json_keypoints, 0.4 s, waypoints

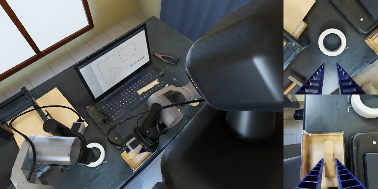R 216 79 19, 5 50 -86, 100 -9 0, 29. L 329 255 113, 11 -13 -99, -78 -63 0, 29. Camera 71 207 845, 34 -37 -87, -73 -68 0
{"right": {"points": [210.2, 18.7, 122.5, 191.4, 81.0, 18.7, 240.2, 76.7, 18.9]}, "left": {"points": [316.2, 270.6, 231.0, 309.8, 239.7, 112.7, 348.2, 270.8, 112.8]}}

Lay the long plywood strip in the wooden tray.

{"right": {"points": [210.4, 17.0, 132.8, 192.0, 78.5, 28.6, 240.3, 74.4, 28.9]}, "left": {"points": [315.8, 270.3, 230.9, 309.4, 239.0, 112.5, 348.4, 270.9, 112.7]}}
